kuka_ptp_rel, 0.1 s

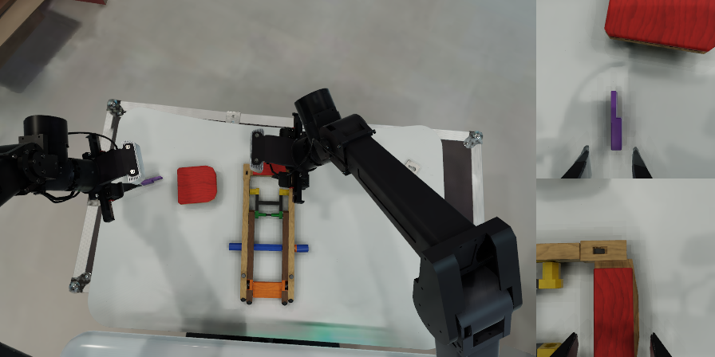R joints 27 136 101 -38 -25 -61, 417 -4 42, -1 49 -87, 100 4 1, 44. L joints 10 114 64 -31 28 79, 367 286 45, 17 -46 -87, -94 -34 0, 24. Camera 226 3 759, 22 1 -98, 7 -100 0

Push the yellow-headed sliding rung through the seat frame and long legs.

R: GRIP(44.2)
L: PTP_REL {A1 -0.06, A2 0.04, A3 0.04, A4 0.01, A5 0.00, A6 -0.09}
L: GRIP(23.1)
